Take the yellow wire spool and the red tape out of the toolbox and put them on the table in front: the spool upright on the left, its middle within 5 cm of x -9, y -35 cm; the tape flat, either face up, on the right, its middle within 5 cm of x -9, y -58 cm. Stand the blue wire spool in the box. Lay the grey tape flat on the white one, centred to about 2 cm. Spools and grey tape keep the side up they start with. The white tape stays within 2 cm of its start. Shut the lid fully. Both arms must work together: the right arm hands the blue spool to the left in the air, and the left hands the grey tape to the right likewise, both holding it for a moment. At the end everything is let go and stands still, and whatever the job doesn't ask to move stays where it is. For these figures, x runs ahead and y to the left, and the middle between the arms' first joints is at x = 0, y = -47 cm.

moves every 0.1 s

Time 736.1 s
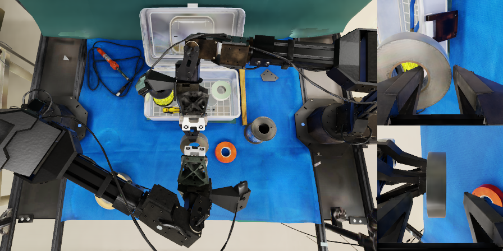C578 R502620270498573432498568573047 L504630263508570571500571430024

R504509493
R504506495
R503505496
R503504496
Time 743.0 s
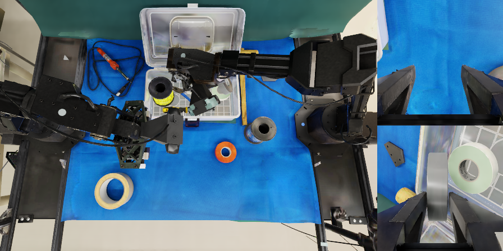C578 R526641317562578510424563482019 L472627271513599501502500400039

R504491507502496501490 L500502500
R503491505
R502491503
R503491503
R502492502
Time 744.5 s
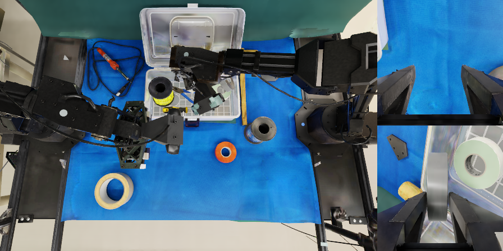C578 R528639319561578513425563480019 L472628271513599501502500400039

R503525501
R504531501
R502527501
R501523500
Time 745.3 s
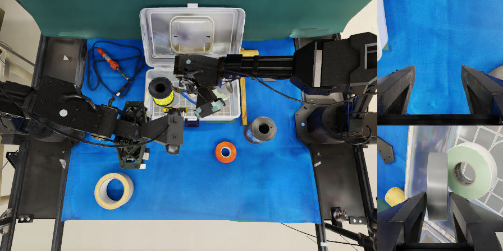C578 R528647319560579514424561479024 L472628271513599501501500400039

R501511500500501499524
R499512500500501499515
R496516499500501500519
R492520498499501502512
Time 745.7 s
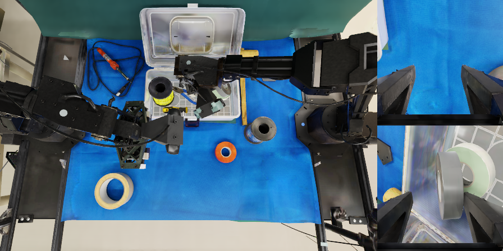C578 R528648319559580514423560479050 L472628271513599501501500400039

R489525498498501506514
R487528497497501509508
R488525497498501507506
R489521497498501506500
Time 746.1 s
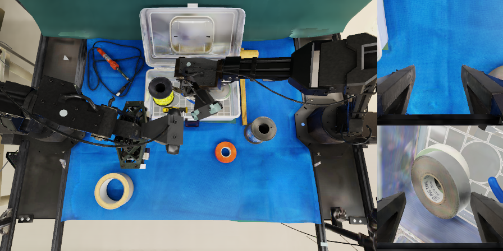C578 R523654318550586512417552477061 L472628271513599501501500400039

R494516498
R498513499
R504512500
R507511501
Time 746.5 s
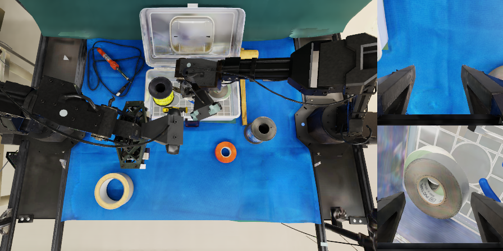C578 R523656317548587511416550477062 L472628271513599501501500400039

R511507503
R514504505
R513500506
R510498505
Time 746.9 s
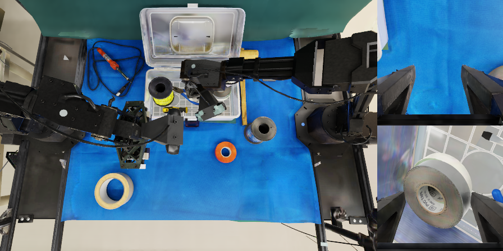C578 R527658318550586511417551477062 L472628271513599501501500400039

R506498504
R503498503
R498497503
R495495501
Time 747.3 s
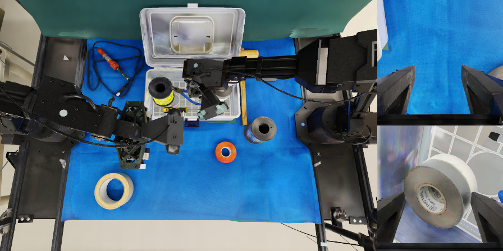C578 R528657318550586511417551477062 L472628271513599501501500400039

R494482501
R493470501
R494466501
R495467501
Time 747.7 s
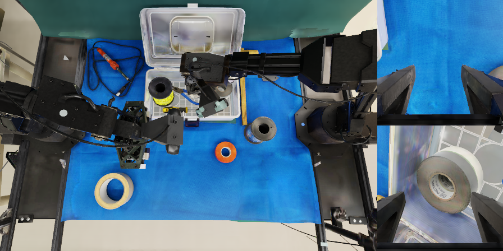C578 R527650318551585510417552478062 L472628271513599501501500400039

R496480502
R496489502
R497494502
R497495502
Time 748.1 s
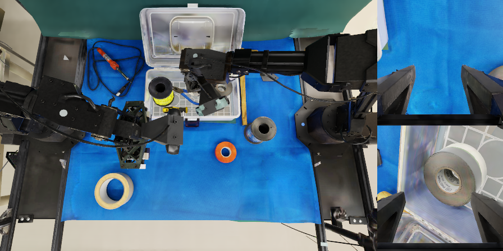C578 R527647318551586510417552478062 L472628271513599501501500400039

R497496501
R496495501
R497496501
R498497501
R499498501
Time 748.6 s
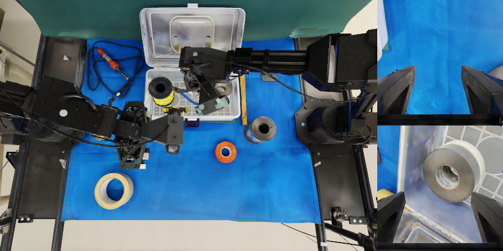C578 R526646318550586511417551478062 L472628271513599501501500400039

hold
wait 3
R500501499504502503500
R500501498507504506500
R501503495511506509500
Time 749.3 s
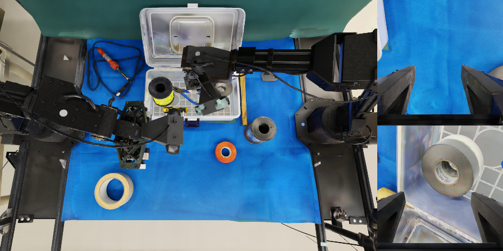C578 R526645319545588514413547484062 L472628271513599501501500400039

R501505492514507512500
R501506490514507514500
R501506490513507516500
R502506493511508516500
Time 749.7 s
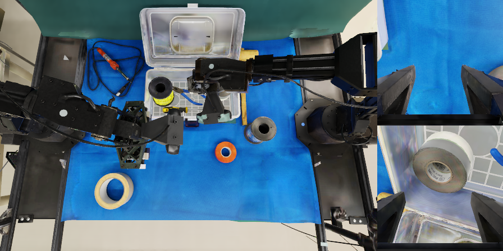C578 R525645317532592524406534498062 L472628271513599501501500400039

R501506494511508517500
R501506495510507518500
R500506495509506519500
R499506496507507519500
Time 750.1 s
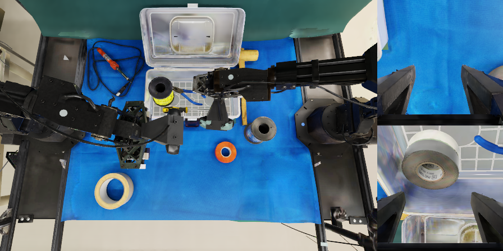C578 R525645315511593534401507512062 L472628271513599501501500400039

R499506496505507519500
R499506496504507520500 L501501504
R498505495503506521500 L501503509
R497505495501505521500 L502504514
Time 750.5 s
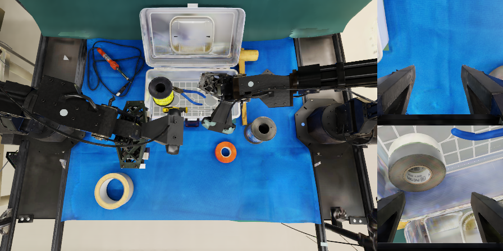C578 R524645315490592539404481521062 L472628271513599501500501400039

R496504495500504520500 L502505517
R496504495498504520500 L503504518
R496504494497504521500 L502505519
R495503493496503521500 L502505522
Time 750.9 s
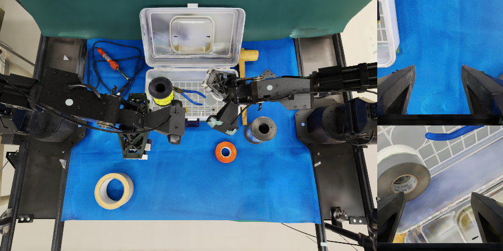C578 R521643314468586539414456527062 L473629277513599501500501400039

R495502493495502521500 L503506524
R496502493493502520500 L504507526
R496501493491501520500 L504507526
R498501493490501519500 L503507526
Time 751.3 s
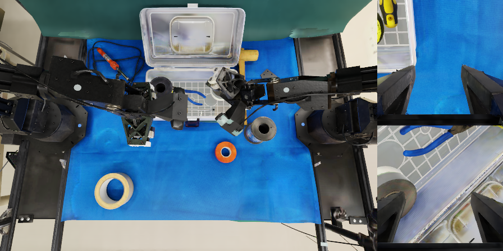C578 R519640311447578534429437533062 L474631284513599501500501400039

R498500493489500519500 L503507526
R499500491487498518500 L502507526
R499499490486497518500 L502507526
R501500489484497517500 L503507526
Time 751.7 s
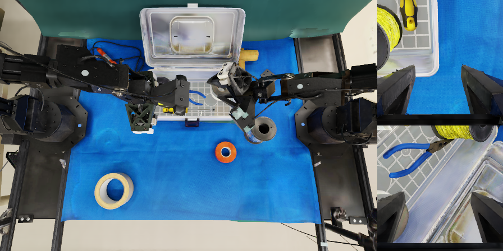C578 R518636309428566523445426540062 L475633293513599501500501400039

R503500487483496515500 L503506526
R505501487482494513500 L503507526
R507501487481492512500 L503506526
R511504487480489509500 L504505526
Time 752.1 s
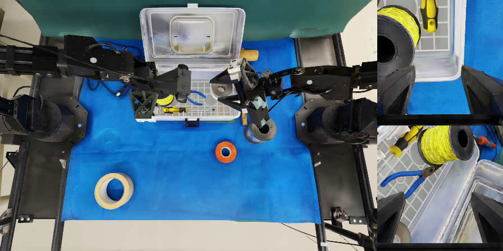C578 R518632306415553507457425551062 L476636301512599501500501400039

R515505487480489508500 L505504526
R519508489479488505500 L506503526
R522510490478488503500 L507502526
R529515494476488499500 L506499519
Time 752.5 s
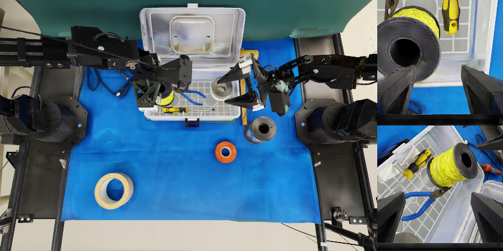C578 R523630304411544487458431558062 L476639307511599500500500400039

R533519496476487496500 L505497511
R538524499476488493500 L505496505
R541527501476488491500 L504495504
R531523499481492492500 L504495503
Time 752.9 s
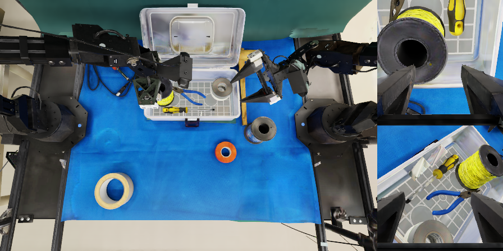C578 R535633306416541464446446565062 L476639309511599500501500400039

R531523498481493491500 L504495504
R533525497480493491500 L504496503
R534524500480495491500 L502498502
R535524497480495491500 L501499501
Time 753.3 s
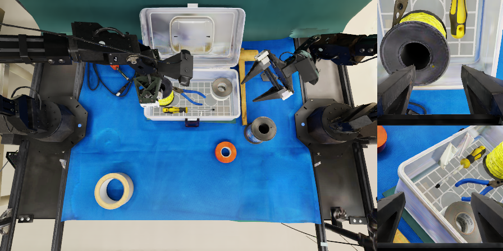C578 R546639307423541452437460567062 L477638310513599500501500400039

R537524492479495491500
R535523490480495492500
R535523484479495493500
R534523477479494493500
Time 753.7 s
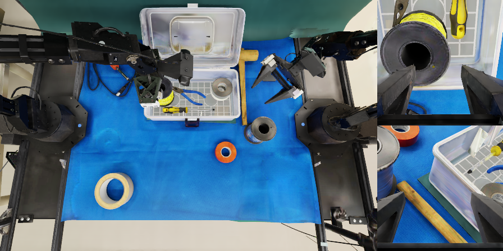C578 R557646306429539441431475568062 L477638310513599500501500400039

R531520474480495494500
R521513479484497495500
R516509478486497496500
R514508476486497497500
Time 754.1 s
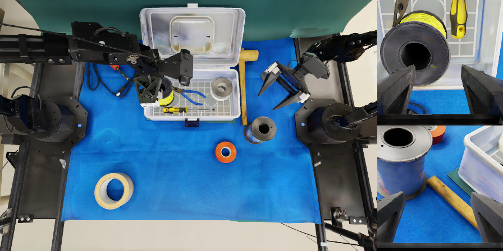C578 R563650303433537435427484567062 L477638310513599500501500400039

R514508475486498497500
R512506478487499497500
R510504480488499497500
R509503481488499497500
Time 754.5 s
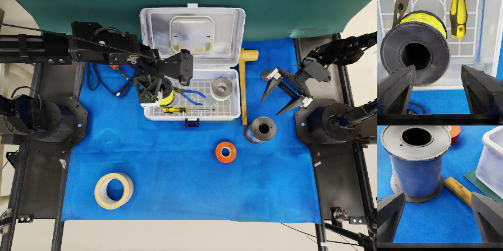C578 R567652298436534431425490565062 L477638310513599500501500400039

R508503481489499497500
R508503482489499498500
R509503482489499498500
R508502483489499498500
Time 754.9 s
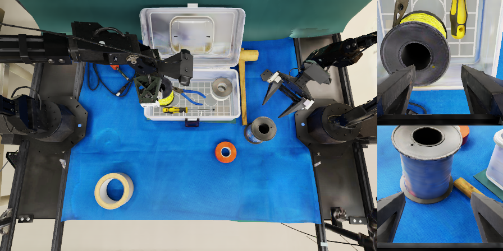C578 R568653296437532429424492564062 L477638310513599500501500400039

R506501485490500498500
R504500486491500498500
R503499488491501498500
R503499488491501498500
R503499488492501498500
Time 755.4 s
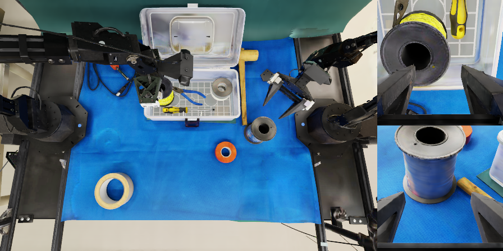C578 R569653295437531429424494564062 L477638310513599500501500400039

R503499488491500498500
R502499491493500499500
R502499494495500499500
R501499497
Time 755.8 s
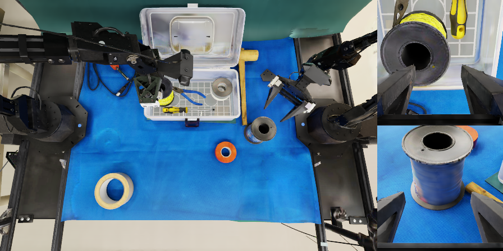C578 R570653293438528427424499564062 L477638310513599500501500400039

hold
hold
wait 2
R496505494 L499506501
R491510488 L498513500
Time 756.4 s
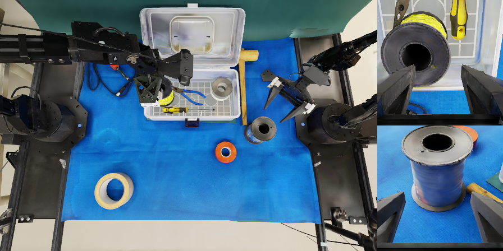C578 R569654292437527427424500566062 L478638310514599501501500400039

R486514482 L497521500
R482515478 L496526500
R482513477 L497529499
R482511477 L497529500
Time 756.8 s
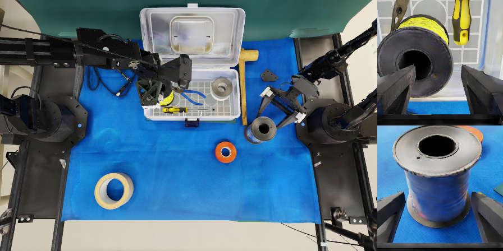C578 R563658285437527427424500565062 L477644311515599501501501400039

R485508481 L498525499
R488506484 L498520499
R493504491 L497515499
R497502495 L496511499
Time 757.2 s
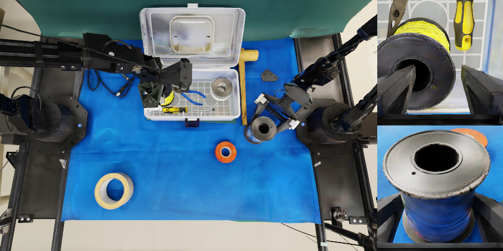C578 R559660281437527427424501565062 L478648311515599501502501400039

R500501498 L496508499
R501501498 L496508499
R501501498 L496508499
R501501498 L497508499
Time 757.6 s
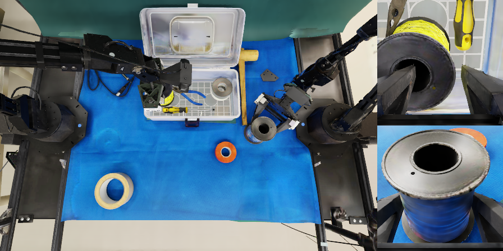C578 R559660281437527427425500566062 L477649311514599501501501400039

R501501498501499500460 L497506499500500502461
R500500499501499500460 L498503500500500501461
R500500499501500500460 L499502499500500501474
R500500499501499500460 L499502499500500501475
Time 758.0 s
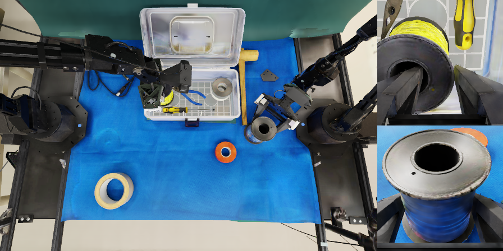C578 R559660280437527427424500565059 L477650311513599501501501400026

R500500499501499500460 L499501499500500500475
L499501499
R501496499 L501496499
R502492498 L503489499
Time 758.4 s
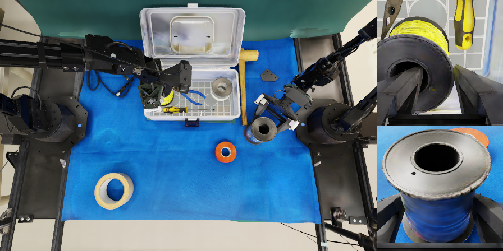C578 R560660280438529427424499565059 L477650311513599501501500400026

R503478498 L508477499
R503465498 L513465500
R502453499 L517448501
R501447500 L518437500501500496490
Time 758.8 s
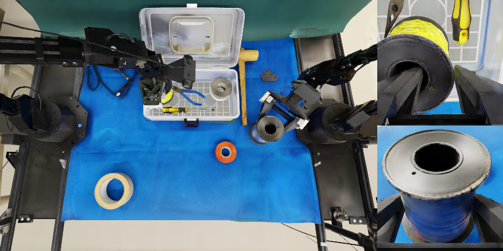C578 R561649279439530427423500564059 L478642311508600499502499400026

R501453500499501503490 L516436499501500495490
R500461501499501503490 L513438499501501495490
R499477503498502502490 L510454499501501495490
R497487504498502501490 L508469499502501494490
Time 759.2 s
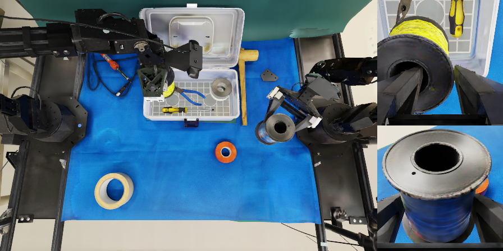C578 R562638277439529426423499563059 L480630311508600499502499400026

R496493506498502501490 L507478499502500494490
R496495506 L506480499502500494490
R496495506498502502490 L506480499501501494490
R495495506499502502490 L507480499502501494490
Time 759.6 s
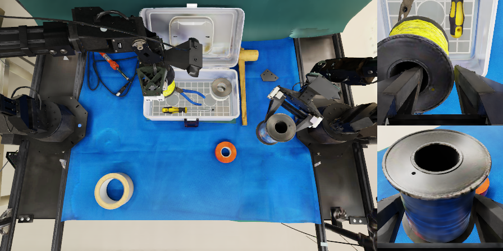C578 R562638277439528426423500563059 L481628311510600500502499400026

R496496505 L506485499501501495490
R496497505 L503492499
R498498504 L501496500
R498499502 L501498500
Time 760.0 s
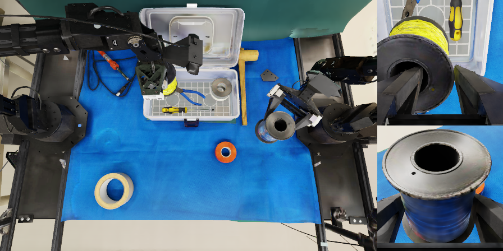C578 R561637278438527427423499564059 L482625311512599500502500400026

hold
hold
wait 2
R490496501500503503490 L499500492
R481493502500506507490 L497501482
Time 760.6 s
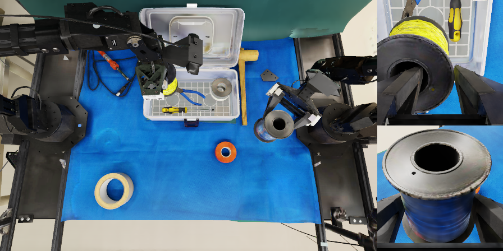C578 R559636279435526428425498567059 L482624310514599500502500400026

R470489503501509511490 L496502475
R463486504501510513490 L493505472
R466487504501509512490 L492507477
R465489503501510511490 L491507477
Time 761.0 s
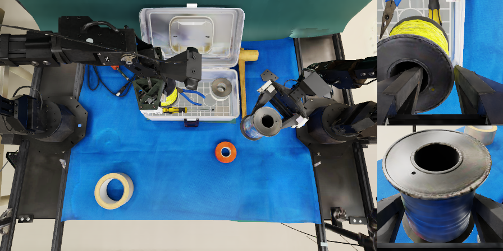C578 R548632280425516436434488575059 L482624301515599500501500400026

R462489503501511510490 L491507475
R460489501501510510490 L491507473
R465492500500512508490 L491508467
R472495499499514506490 L490508463499500502490
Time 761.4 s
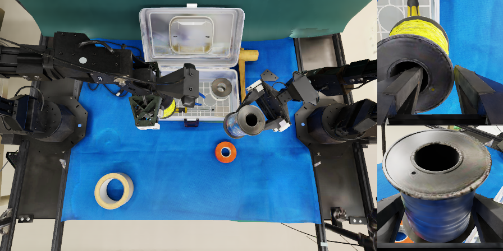C578 R536629281417509445445483582059 L481624292515599500501500400026

R477498498499517504490 L489508459
R481501497499520503490 L488509459
R483503495500522501490 L488509459
R482505494500523499490 L489508460
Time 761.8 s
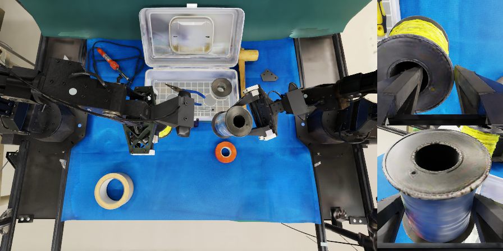C578 R527629280405504470469481593059 L478624276515599498501498400026

R482507493500522497490 L489513462501500501490
R482507492500522496490 L489518465
R482507494499522495490 L490524471
R480504493498522495490 L491527474
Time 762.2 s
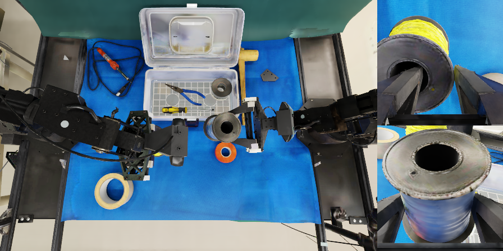C578 R521632278401510493491481598059 L476627264517599498501497400026

R480503493495521495490 L492537485501500503490
R481501492493520495490 L494544494502500504490
R484500492492518495490 L494546500502499504490
R486499492492514496490 L494542502502499504490
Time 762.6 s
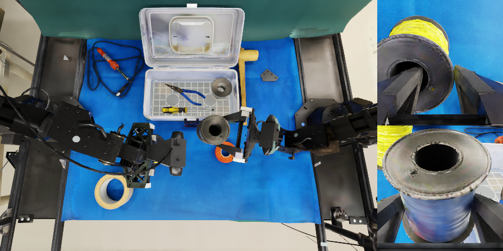C578 R515636277404520520518488598059 L475637259518598497501497400026

R489498493493511497490 L494536502502499503490
R492495495495506499490 L493528502502500504490
R493494494496504500490 L493525502502500504490
R493493493497503500490 L493524502502500504490
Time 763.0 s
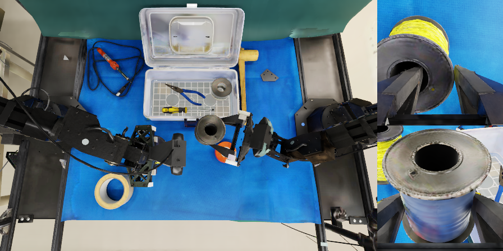C578 R513637277408525529528493596059 L476642259518598497501497400026

R492493492497502500490 L493524503502500504490
R493493492497501500490 L493523503502500504490
R493492492497501501490 L493522503502500504490
R493492492498501501490 L492522503502500504490
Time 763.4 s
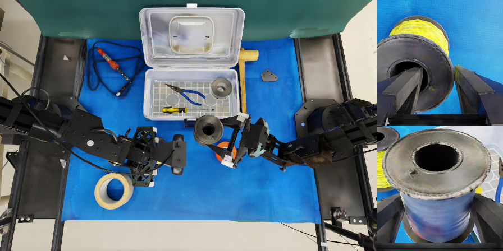C578 R512638277410529534534497594059 L476646259518598497501497400026

R493492492498501501490 L493521503502500504490
R494491493 L492520503502500504490
R495491493 L492517503502500504490
R495491492500497502490 L492515504502500504490
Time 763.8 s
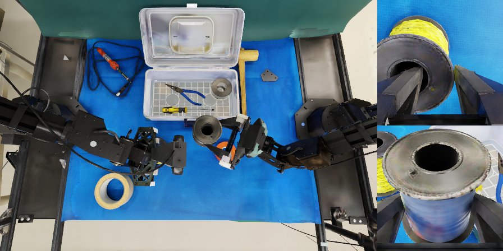C578 R512638276412530536538499593059 L476648259518598497501497400026

R495490492501497502490 L492514503502500504514
R495490493501497502490 L492513503502500504514
R497492495501497502490 L492513503502500504511
R498493496 L493512504502499504500
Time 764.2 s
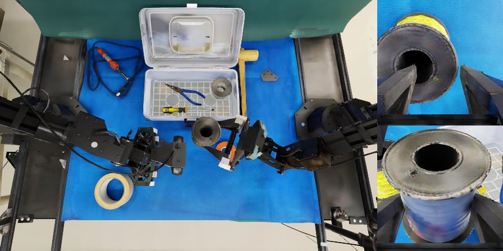C578 R511638275411530534535498594059 L475649259517599498501498400037

R499494498 L495508503501499503500
R499494499 L496506503
R500496500 L496505502
L497504503
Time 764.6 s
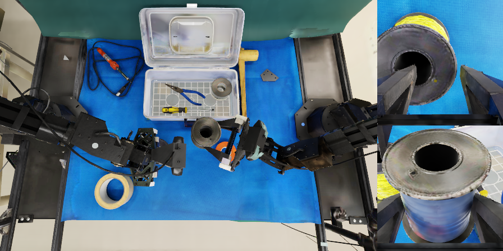C578 R511636275410529534535499594059 L475650259517599498501498400037

L497504502
L497504502
L497504502
L497504503
L497504502
L497503502
L498503502
L497504502
L497503502
L498503503
L497503502
L498503502
L498503502
L497503502
L497503502
L498500502
L499496502
L500482502
L502468502
